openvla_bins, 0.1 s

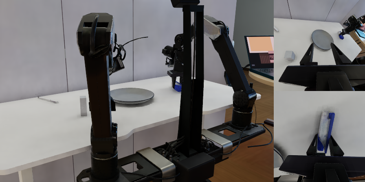R 212 -28 1415, -4 89 45, 96 -9 27, 35. L -102 -81 1034, 1 6 100, 93 -37 2, 56. Camera 386, 0 -96 -28

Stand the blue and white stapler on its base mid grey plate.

127 124 127 127 128 129 0 145 127 146 127 136 120 145
